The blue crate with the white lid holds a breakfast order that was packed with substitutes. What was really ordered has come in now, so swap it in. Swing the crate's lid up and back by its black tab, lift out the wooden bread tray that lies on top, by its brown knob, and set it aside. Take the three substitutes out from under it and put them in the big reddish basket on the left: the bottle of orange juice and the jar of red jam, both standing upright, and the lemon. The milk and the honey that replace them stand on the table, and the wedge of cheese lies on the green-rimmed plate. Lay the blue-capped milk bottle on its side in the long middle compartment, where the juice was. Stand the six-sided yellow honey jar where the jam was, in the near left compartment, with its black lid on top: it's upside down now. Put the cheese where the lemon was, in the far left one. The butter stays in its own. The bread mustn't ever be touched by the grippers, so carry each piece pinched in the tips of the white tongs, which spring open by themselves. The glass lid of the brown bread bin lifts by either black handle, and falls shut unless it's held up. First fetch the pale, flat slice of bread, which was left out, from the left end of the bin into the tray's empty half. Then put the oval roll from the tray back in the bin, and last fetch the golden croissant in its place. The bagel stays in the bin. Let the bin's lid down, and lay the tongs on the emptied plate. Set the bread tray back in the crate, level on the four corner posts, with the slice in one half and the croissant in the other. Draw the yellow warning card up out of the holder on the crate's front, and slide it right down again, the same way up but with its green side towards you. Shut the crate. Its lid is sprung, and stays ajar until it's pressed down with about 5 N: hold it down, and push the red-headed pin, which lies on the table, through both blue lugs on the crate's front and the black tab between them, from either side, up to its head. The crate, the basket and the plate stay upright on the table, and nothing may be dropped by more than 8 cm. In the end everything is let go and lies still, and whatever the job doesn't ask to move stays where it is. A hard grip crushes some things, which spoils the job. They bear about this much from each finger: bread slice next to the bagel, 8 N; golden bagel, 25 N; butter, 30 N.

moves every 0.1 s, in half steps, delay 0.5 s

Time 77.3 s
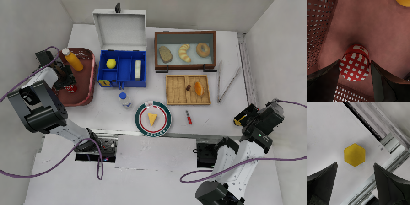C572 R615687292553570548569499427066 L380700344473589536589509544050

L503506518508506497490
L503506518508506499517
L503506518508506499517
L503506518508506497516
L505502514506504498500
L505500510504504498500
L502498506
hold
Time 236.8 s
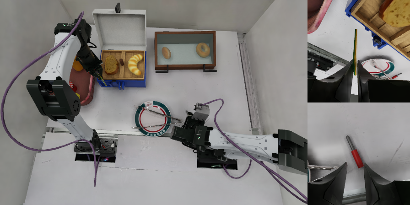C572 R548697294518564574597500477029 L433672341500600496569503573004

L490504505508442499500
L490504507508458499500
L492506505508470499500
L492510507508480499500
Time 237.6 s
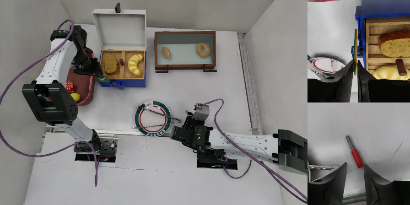C572 R548697294518564574597500477029 L432675342500600497506503600004

L492502497
L494502494
L494502494
L494502494
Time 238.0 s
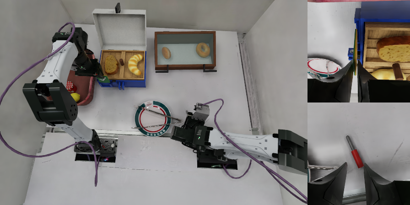C572 R548697294518564574597500477029 L432677343500600497502503600004

L494502494
L494500496
L496494500
L500494502
hold
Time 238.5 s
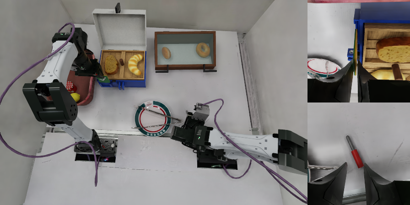C572 R548697294518564574597500477029 L432678343501600498501502600004

hold
hold
hold
L500508502500502500500
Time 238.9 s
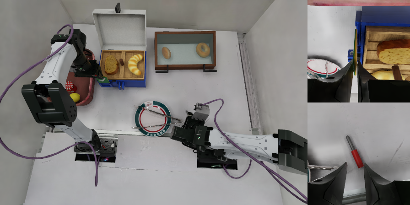C572 R548697294518564574597500477029 L431678342501600499500501600004

L498512504
L498514502
L498514500
L498512500
L498506500
hold
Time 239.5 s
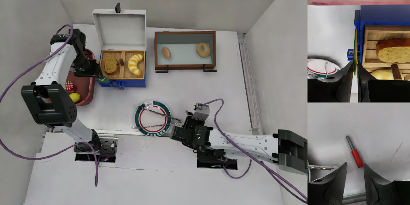C572 R548697294518564574597500477029 L431678342501600500500500600004

hold
hold
hold
L496504504
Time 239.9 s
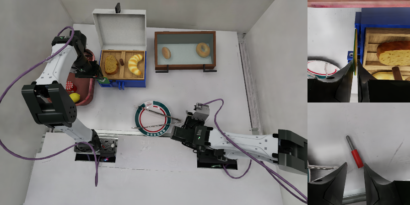C572 R548697294518564574597500477029 L431680342501600499500501600004

L496506506
L496508506
L498510506
L500514504
L500516502
L500518500
L500520500
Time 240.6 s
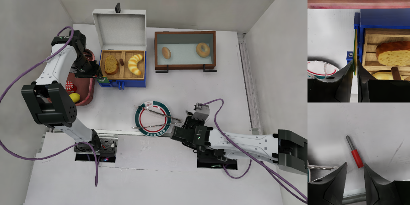C572 R548697294518564574597500477029 L431680343501600500500500600004

L500520498
L500522496
L500522496
L500522498
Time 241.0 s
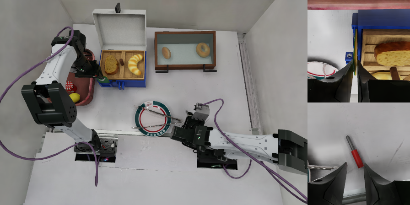C572 R548697294518564574597500477029 L431680343501600501500499600004

L500522498
L500522498
L500522498
L500522498
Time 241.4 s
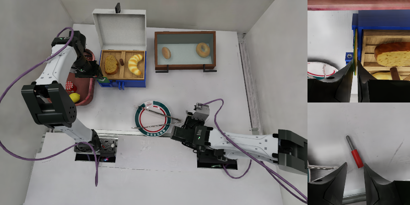C572 R548697294518564574597500477029 L431680343501600502500498600004

L500520498
L500520498
L500522498
L500522498
L500520498
L500520498
L500520498
L500520498
L500520498
L501510492492500501500
L501500486490500501500
L501492486490500501500
L501484488492500501500
L502480494494500502500
L502476496496500502500
L500476504
L500480504
L500482504
L500484502
L500484502
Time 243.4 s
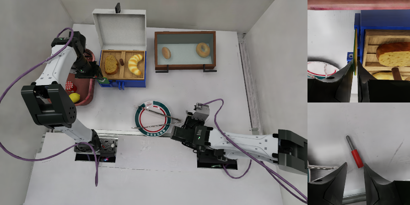C572 R548697294518564574597500477029 L431680342502600500500500600004

L500484504
L500486504
L500494500
L498502496
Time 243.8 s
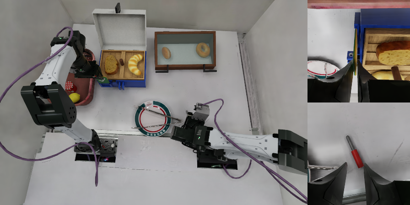C572 R548697294518564574597500477029 L431679342502600500500500600004

L498504496
hold
hold
hold
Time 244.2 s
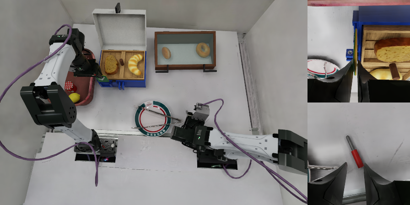C572 R548697294518564574597500477029 L431677343501600501500499600004

hold
L504506504
L507510508504500500500
L508514505502500500500
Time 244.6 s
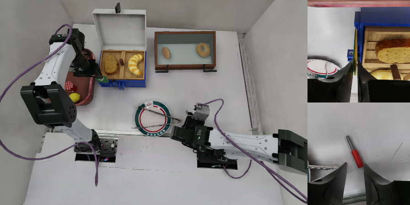C572 R548697294518564574597500477029 L430677342501600500500500600004

L510516503
L508516499
L506516498
L502514498
L502512500
L502512500
L502512498
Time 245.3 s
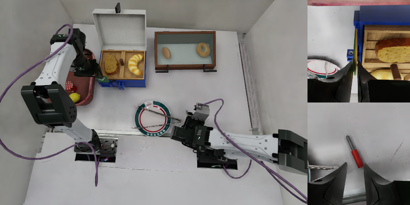C572 R548697294518564574597500477029 L431677343500600500501500600004

L502512498
L502506500
hold
hold
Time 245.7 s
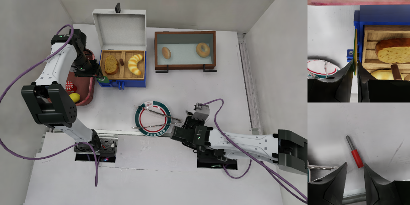C572 R548697294518564574597500477029 L431678343500600500500500600004

hold
hold
hold
L498502500
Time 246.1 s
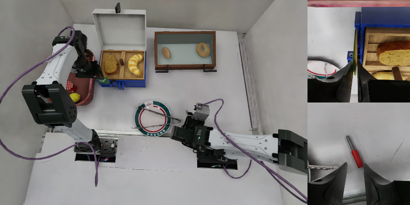C572 R548697294518564574597500477029 L432680342500600500500500600004

L498504502
L498508502
L498510502
L498514500
L498514500
L498516498
L498516496
L498512498
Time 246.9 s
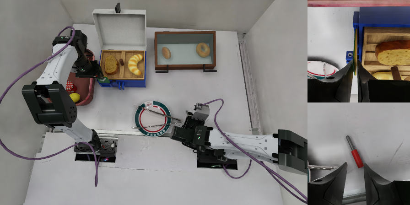C572 R548697294518564574597500477029 L432680343500600500500500600004

L500508498
hold
hold
hold
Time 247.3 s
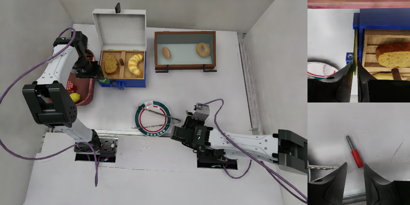C572 R548697294518564574597500477029 L431681343500600500500500600004

hold
L500514504
L501524510504500498500
L501534510
L501538508
L500532506502500498500
L500528504
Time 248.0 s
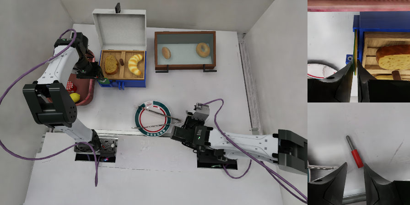C572 R548697294518564574597500477029 L431682343500600500500500600004

L502520502498500498500
L502518498
L502512498
L502508498
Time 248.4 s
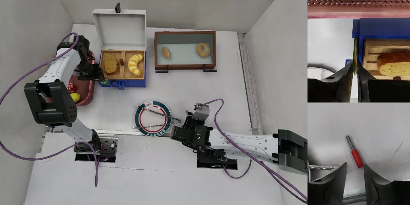C572 R548697294518564574597500477029 L431688343500600501500499600004

L502504500
L502504498
L502504498
L502504498
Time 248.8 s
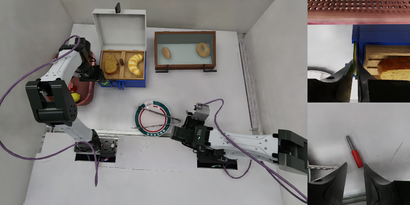C572 R548697294518564574597500477029 L431690343500600501500499600004

L502504498
L502504498
L502504498
L502504498
L500504498
L500504498
L500504498
L502504498498500498514
L500504498498500498510
L500502498498500500508
L499490510
L499490510
L497490510
L496460494498502502500
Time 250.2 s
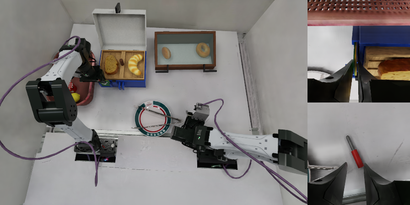C572 R548697294518564574597500477029 L432692341501600498500502600014

L494430478490502503500
L492396495501512510500
L492372507511522517500
L493382517522534526500
L498392524529542532500
L502402526533546536505
L500410530533546536505
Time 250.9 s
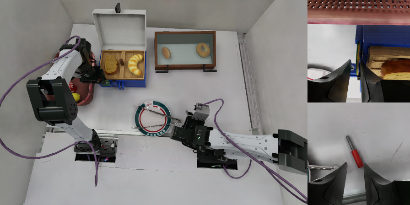C572 R548697294518564574597500477029 L431685343501600498501502600014

L496412530535546535506
L497410534537546537500
L497406540539546537500
L500402546543546537500
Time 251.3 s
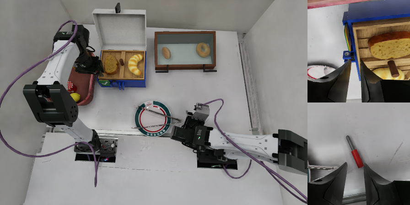C572 R548697294518564574597500477029 L433672348490599511519491598016

L502400552545546537500
L502400556547546536500
L505398560547546536505
L507394566549546534505
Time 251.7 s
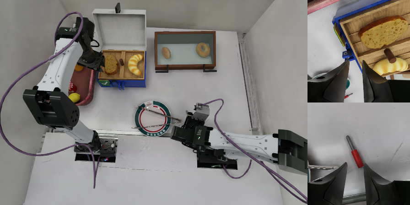C572 R548697294518564574597500477029 L435665352482595525541484590020

L511394569551546534505
L516392573553544534500
L520390575553544534500
L524390578553544534500
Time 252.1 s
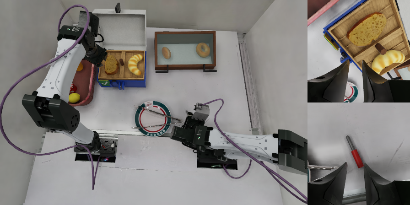C572 R548697294518564574597500477029 L438658358477588542562479576023

L526390582555544534500
L529390586555544534500
L535394592555544534500
L537400593555542534500
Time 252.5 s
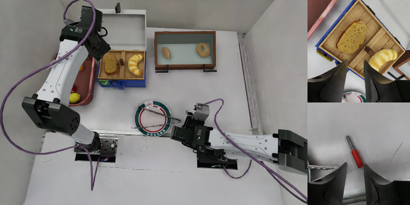C572 R548697294518564574597500477029 L441651366479577560579478557026

L541408595553544532500
L546418597551544532500
L549426594546544531500
L553426592546546531500
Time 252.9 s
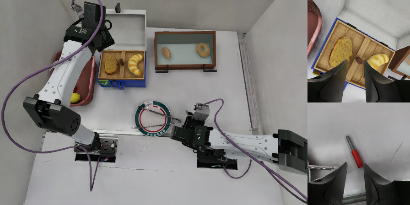C572 R548697294518564574597500477029 L446644376484563576592481534026

L550434596540540525500
L544436601538534519500
L531444592531522510500
L518456575524512504500
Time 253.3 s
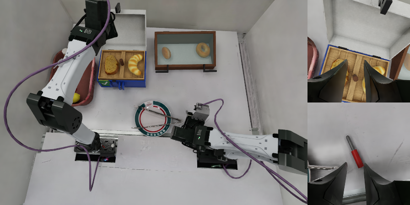C572 R548697294518564574597500477029 L450640386491551586598490516026

L510458555520506500500
L504452546520504498500
L499446538522502498500
L496442532522502498500
